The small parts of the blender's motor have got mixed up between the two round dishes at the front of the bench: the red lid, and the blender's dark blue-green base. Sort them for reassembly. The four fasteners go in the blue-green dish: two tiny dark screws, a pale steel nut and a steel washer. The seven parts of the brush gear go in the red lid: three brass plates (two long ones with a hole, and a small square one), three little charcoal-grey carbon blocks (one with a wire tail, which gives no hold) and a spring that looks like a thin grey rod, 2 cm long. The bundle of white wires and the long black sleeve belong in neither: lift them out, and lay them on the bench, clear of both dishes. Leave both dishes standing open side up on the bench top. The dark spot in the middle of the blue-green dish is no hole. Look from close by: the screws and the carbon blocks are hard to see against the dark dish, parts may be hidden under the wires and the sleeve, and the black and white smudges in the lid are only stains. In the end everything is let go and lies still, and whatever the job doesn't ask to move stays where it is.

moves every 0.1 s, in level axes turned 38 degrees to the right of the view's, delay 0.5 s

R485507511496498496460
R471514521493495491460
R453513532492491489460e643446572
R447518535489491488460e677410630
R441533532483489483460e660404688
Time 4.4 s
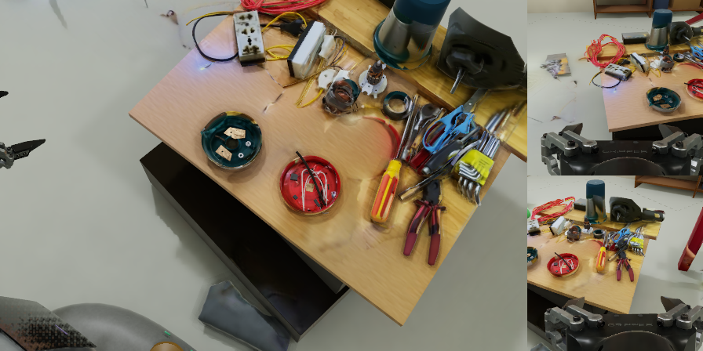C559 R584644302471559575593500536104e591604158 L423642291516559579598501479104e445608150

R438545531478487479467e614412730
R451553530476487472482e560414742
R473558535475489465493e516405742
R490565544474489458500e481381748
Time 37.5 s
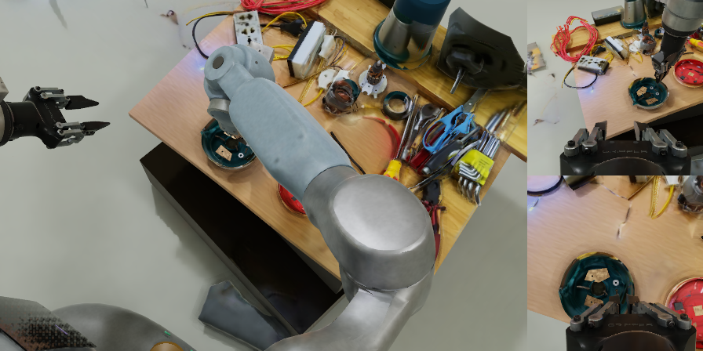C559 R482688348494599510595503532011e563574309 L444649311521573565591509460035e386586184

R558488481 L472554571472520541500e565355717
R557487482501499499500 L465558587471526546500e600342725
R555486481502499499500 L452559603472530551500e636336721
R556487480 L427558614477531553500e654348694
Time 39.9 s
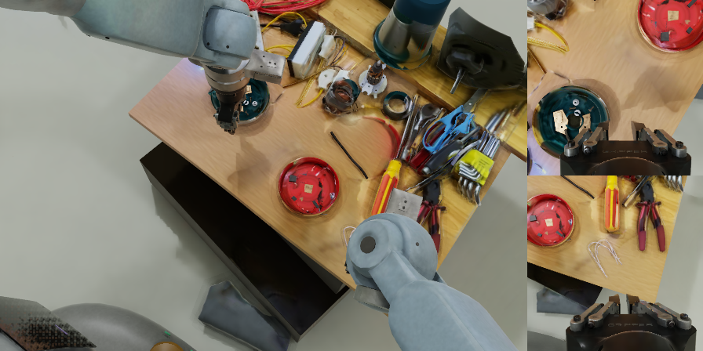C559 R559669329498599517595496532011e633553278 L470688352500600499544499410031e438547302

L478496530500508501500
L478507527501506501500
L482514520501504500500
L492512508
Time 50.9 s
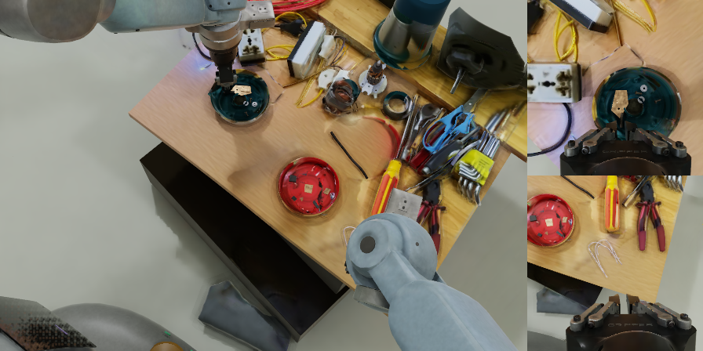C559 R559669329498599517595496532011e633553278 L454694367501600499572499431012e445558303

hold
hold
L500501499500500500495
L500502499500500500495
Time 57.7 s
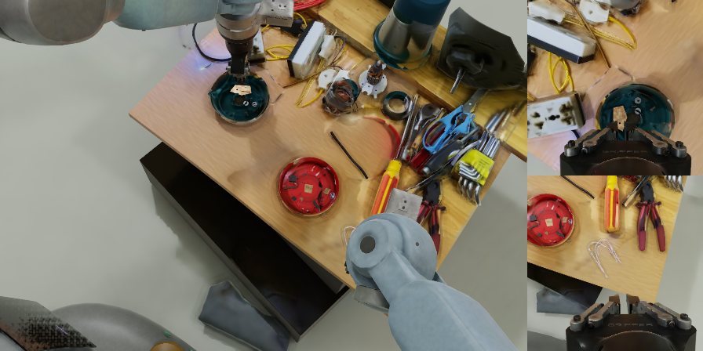C559 R559669329498599517595496532011e633553278 L458688372500600498555499416010e447559303

L499511500
L498507500
L498506500
L498505500
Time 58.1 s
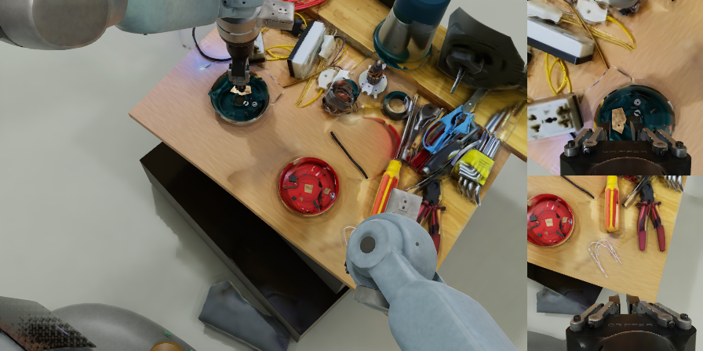C559 R559669329498599517595496532011e633553278 L459690372500600498554499416029e448561303

L498504500
L498502500
L498501500
L498501499
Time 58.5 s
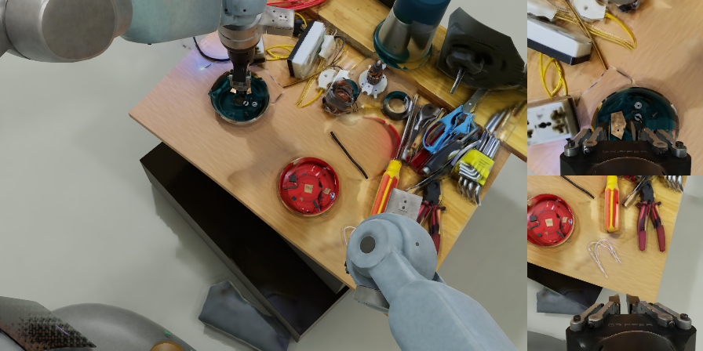C559 R559669329498599517595496532011e633553278 L459694372500600498555498416030e449566303

L498501499
L498501499
L498501499
L498501499
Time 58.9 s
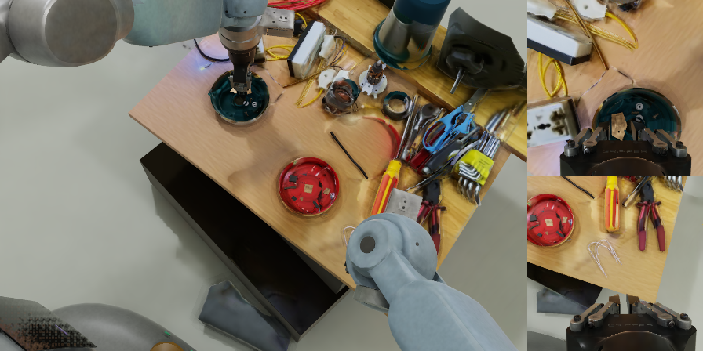C559 R559669329498599517595496532011e633553278 L459695372500600499555499416030e449567303

L498501499
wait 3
L499501499500500500495
L499501500500500500495
L500501499500500500490
L501501499500500500490
L501501499500500500490
L502501498499500499490
L502501498499500499495
L501501500500500500495
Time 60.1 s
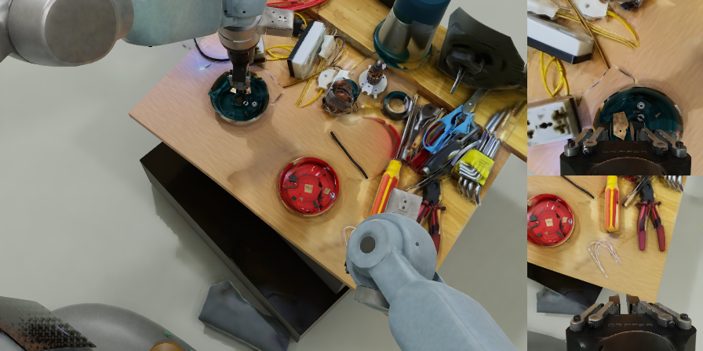C559 R559669329498599517595496532011e633553278 L459695372500600499554499416025e449567303

L501501500500500500495
L501500500500500500505
L501497500
L501494500
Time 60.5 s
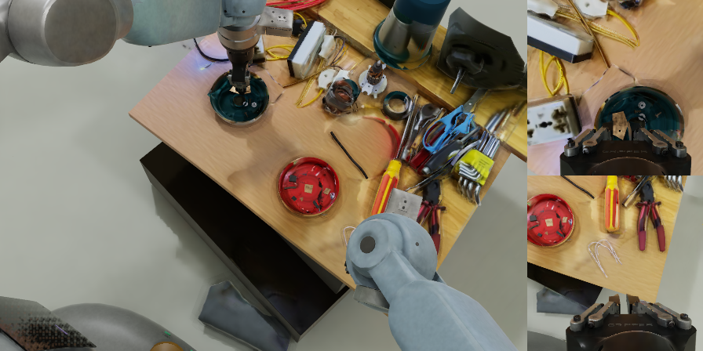C559 R559669329498599517595496532011e633553278 L458695372500600499554499416021e449567303

L501483500
L500471504
L515469503503500499500
L531475499504500499500
L550486488504501498500
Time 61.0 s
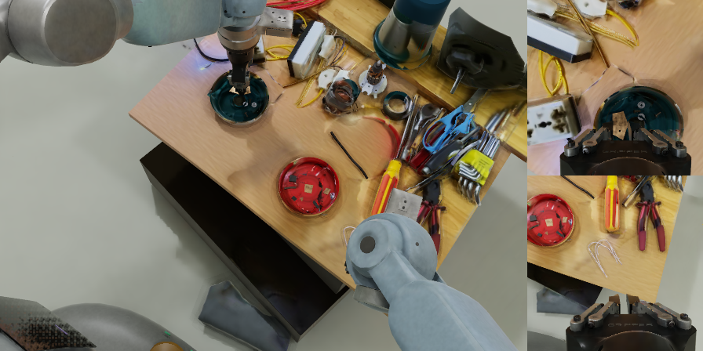C559 R559669329498599517595496532011e633553278 L459695371500600498554498416021e449566303

L558492487505501497500e497486500
L563495484504501497500e499494500
L563496485504501497500
L563496485504501497500
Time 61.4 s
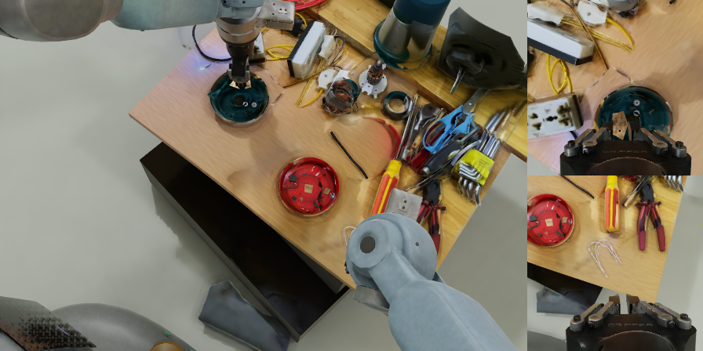C559 R559669329498599517595496532011e633553278 L461687371500600500555500417021e447557303

L562496485505501497500
L554499489505501497500
L547503488503501498500
L534508493503500498500
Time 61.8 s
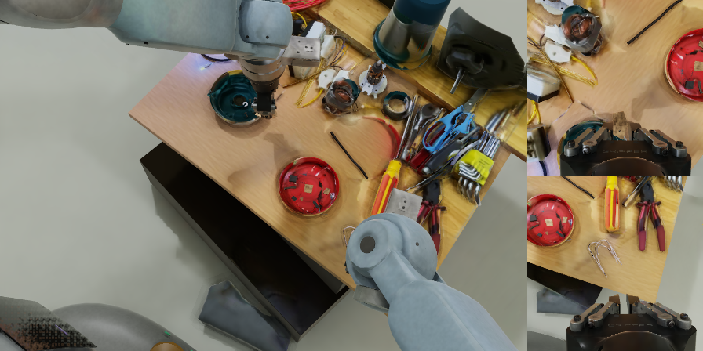C559 R559669329498599517595496532011e633553278 L482685365502600506555504417021e447552303

L525510497
L511512500
L505511505
L500508507
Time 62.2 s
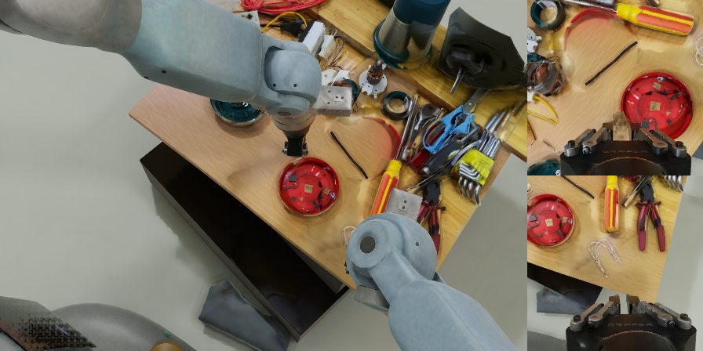C559 R559669329498599517595496532011e633553278 L505686359505599512554508416021e452553304

L500506506
L501501506
L502498506
L502496506
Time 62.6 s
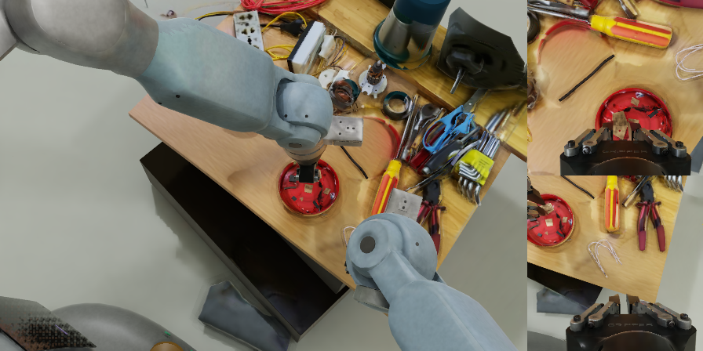C559 R559669329498599517595496532011e633553278 L513691355506599513554508416021e456558304

L501496505
L501496505
L501496505
L500497504
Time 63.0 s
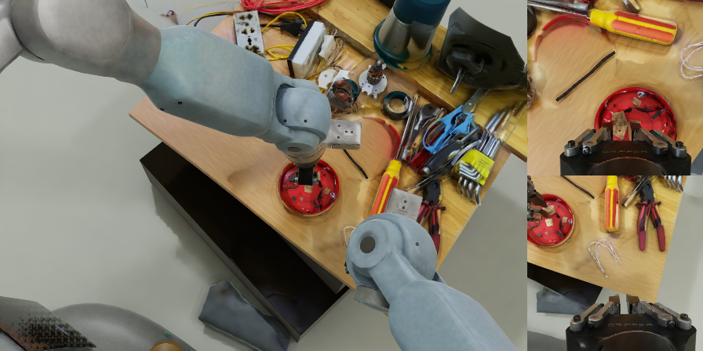C559 R559669329498599517595496532011e633553278 L513694356506599514554508416021e457561304

L500498503
L500499502
hold
hold
hold
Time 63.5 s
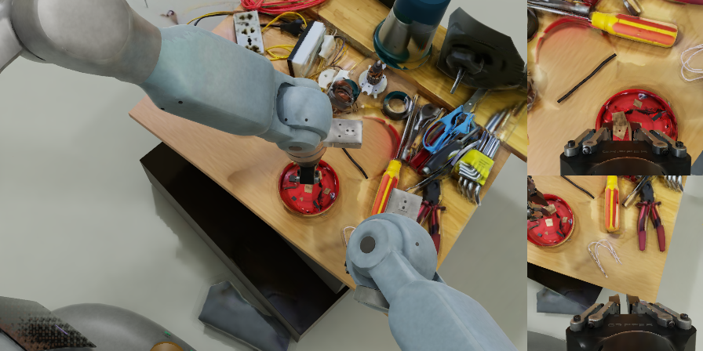C559 R559669329498599517595496532011e633553278 L513694356506599514554508416021e457561304

L500496500500500500514
L500493500500500500508
L500492500
L500493499
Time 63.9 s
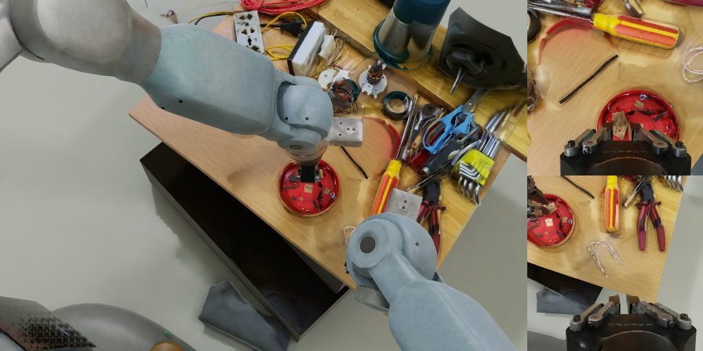C559 R559669329498599517595496532011e633553278 L513693357506599514554509417021e457560304

L488482494500497500500
L477470489500493500500
L459471481500491500500
L451480472499491500500
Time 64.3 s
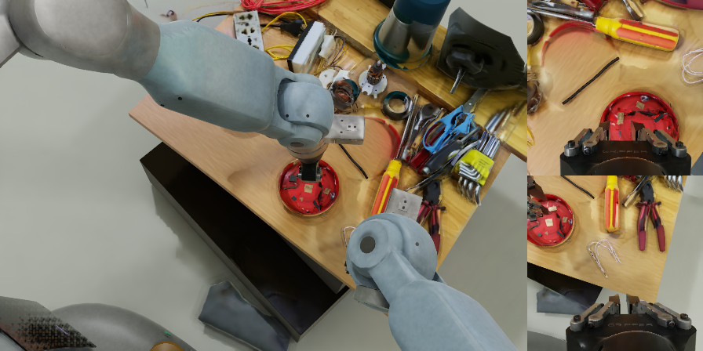C559 R559669329498599517595496532011e633553278 L513691357506599515554509417029e456559304

L443488467498490500500e454470487
L444488467499490500500e458469484
L441488469500491501500
L441489467499491500500
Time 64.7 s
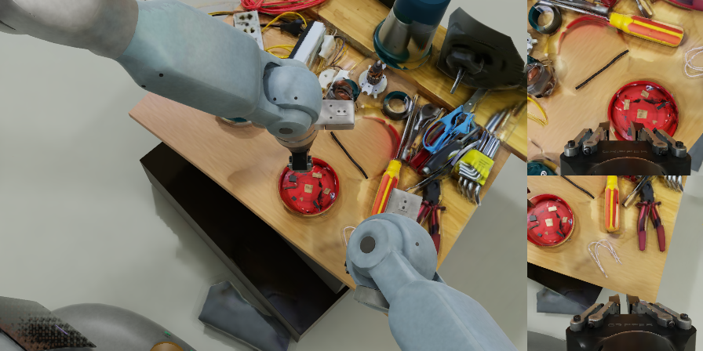C559 R559669329498599517595496532011e633553278 L506683355505599516561509421029e448552303

L442489467499490499500
L442489468499489500500e462475472
L442489468499490500500e467474470
L441488470500490500500
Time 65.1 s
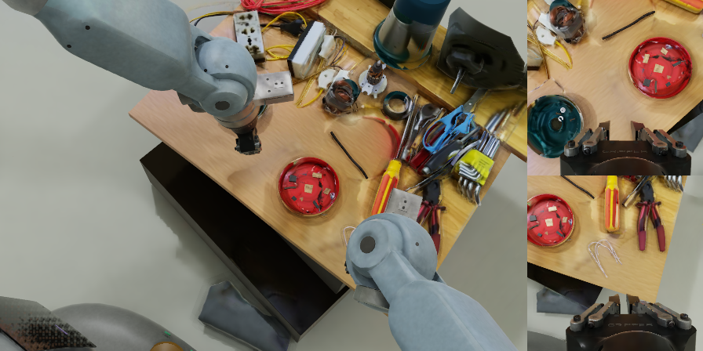C559 R559669329498599517595496532011e633553278 L484677345504599516572509431029e429540298

L445489471500490500500
L452490473499491500500
L464492480499493500500e484484476
L473495485500495500500e494484484
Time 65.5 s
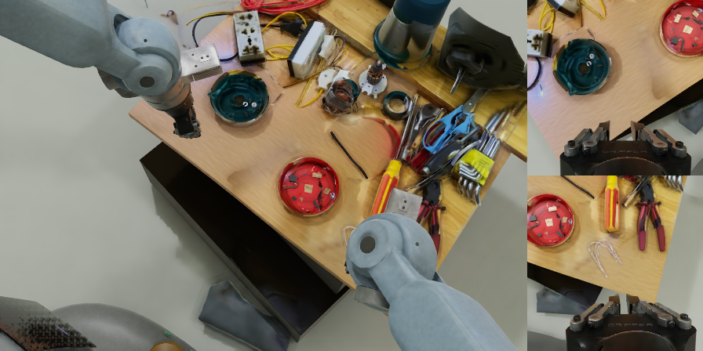C559 R559669329498599517595496532011e633553278 L461672333502599516581508442029e411532286

L486497491
L494500494
L500501497
L500501498
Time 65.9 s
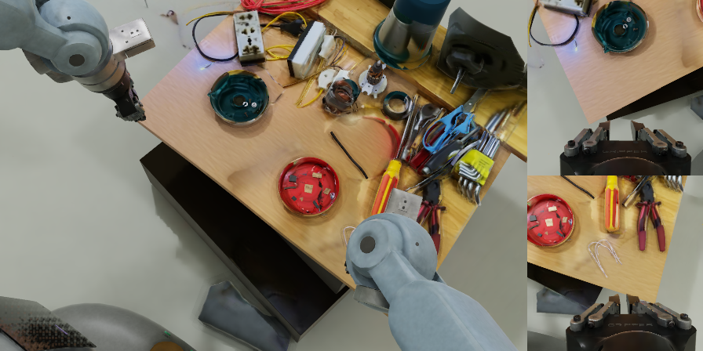C559 R559669329498599517595496532011e633553278 L440667324500599516588507454029e398526273

L500501498
L500501498
L500501498
hold
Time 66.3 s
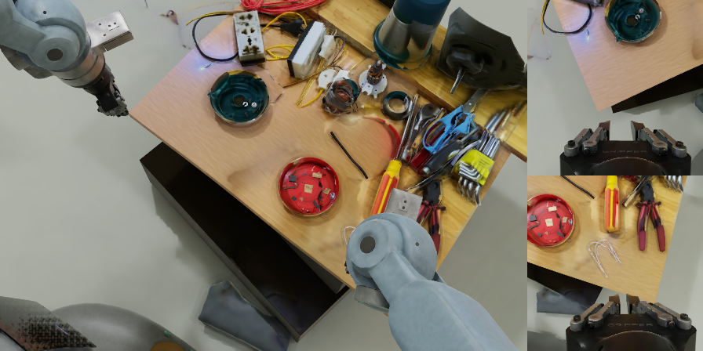C559 R559669329498599517595496532011e633553278 L435666321499599517590508457029e397522270

hold
hold
hold
hold
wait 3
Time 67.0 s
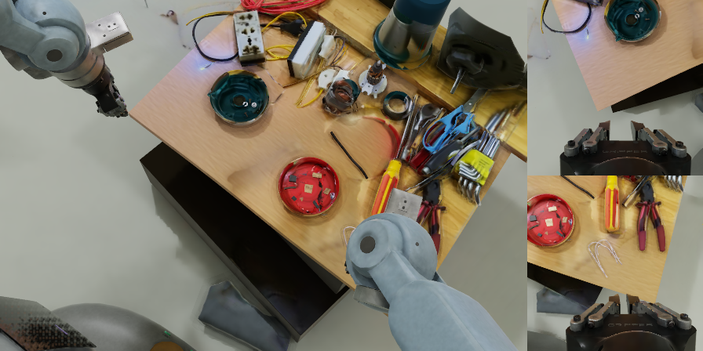C559 R559669329498599517595496532011e633553278 L435666321499599516590508457029e397522270

hold
hold
hold
hold
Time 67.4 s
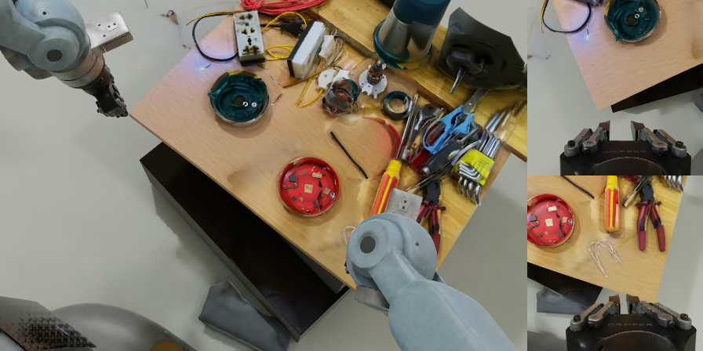C559 R559669329498599517595496532011e633553278 L435666321500599516590508457029e397522270

hold
hold
hold
hold
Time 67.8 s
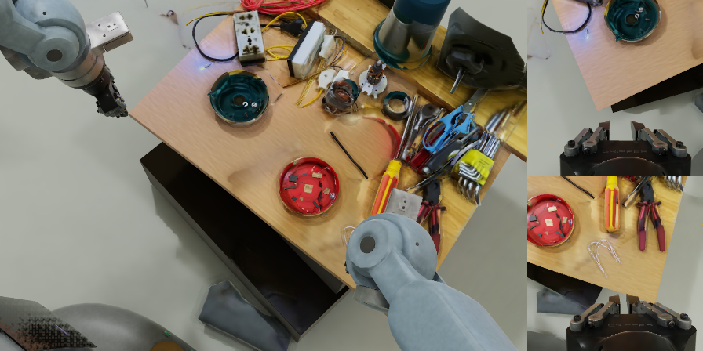C559 R559669329498599517595496532011e633553278 L435666321500599516590508457029e397522270

done
